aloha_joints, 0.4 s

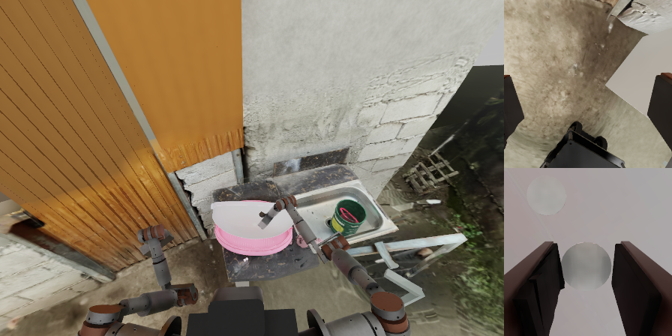R joints -42 86 71 -52 28 79 -27, 618 -107 57, 20 27 -94, 78 -63 -1, 28. L joints -114 -106 75 -120 24 121 -25, 455 456 124, 27 2 -96, 62 -77 15, 72. Camera -87 -40 1275, 70 -1 -72, -3 -100 -3
[-1.987, -1.854, 1.303, -2.088, 0.419, 2.110, -0.442, 1.00, -0.733, 1.492, 1.238, -0.913, 0.496, 1.387, -0.465, 0.38]

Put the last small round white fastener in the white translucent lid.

[-1.987, -1.854, 1.303, -2.088, 0.419, 2.110, -0.442, 1.00, -0.733, 1.492, 1.238, -0.913, 0.496, 1.387, -0.465, 0.92]
